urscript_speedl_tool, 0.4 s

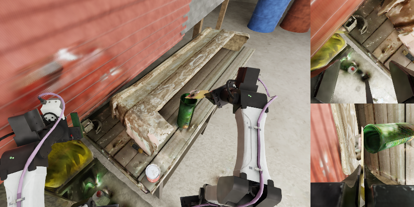R 227 480 463, -12 59 79, 39 77 -51, 4. L -355 515 316, -8 55 83, 100 1 9, 87. Camera 823, -2 76 65, 100 2 0

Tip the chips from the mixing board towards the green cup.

speedl(in_tool([-0.003, -0.044, 0.004, -0.32, -0.01, -0.13]), a=5) # right
rq_move(255) # right
speedl(in_tool([0.000, 0.000, 0.000, 0.00, 0.00, 0.00]), a=5) # left
rq_move(0) # left
